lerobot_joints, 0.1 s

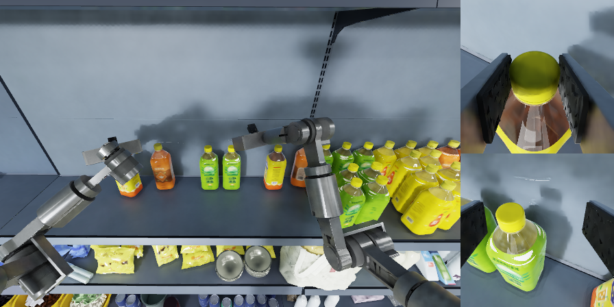R joints 157 -101 -98 -74 10 83 -4, 729 -68 261, 78 33 -53, 39 -92 0, 65. L joints -133 -80 137 -99 19 101 -63, 729 430 212, 75 41 -52, 47 -88 0, 30. Torso joints 407. Base. Head 0 34. Camera 57 0 653, 83 -2 -56, -2 -100 0
{"right_j1.pos": 157.1, "right_j2.pos": -101.0, "right_j3.pos": -98.1, "right_j4.pos": -74.0, "right_j5.pos": 10.3, "right_j6.pos": 83.4, "right_j7.pos": -3.6, "right_grip.pos": 69, "left_j1.pos": -132.7, "left_j2.pos": -80.0, "left_j3.pos": 136.6, "left_j4.pos": -99.2, "left_j5.pos": 18.5, "left_j6.pos": 101.1, "left_j7.pos": -62.7, "left_grip.pos": 32, "t1.pos": 406.8, "forward.pos": 0.0, "left.pos": 0.0, "turn_left.pos": 0.0, "pan.pos": 0.0, "tilt.pos": 34.0}

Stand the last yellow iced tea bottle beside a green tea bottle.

{"right_j1.pos": 155.9, "right_j2.pos": -98.1, "right_j3.pos": -97.8, "right_j4.pos": -79.1, "right_j5.pos": 9.4, "right_j6.pos": 86.8, "right_j7.pos": -2.0, "right_grip.pos": 70, "left_j1.pos": -132.7, "left_j2.pos": -79.9, "left_j3.pos": 136.6, "left_j4.pos": -99.3, "left_j5.pos": 18.5, "left_j6.pos": 101.1, "left_j7.pos": -62.7, "left_grip.pos": 0, "t1.pos": 406.8, "forward.pos": 0.0, "left.pos": 0.0, "turn_left.pos": 0.0, "pan.pos": 0.0, "tilt.pos": 33.8}
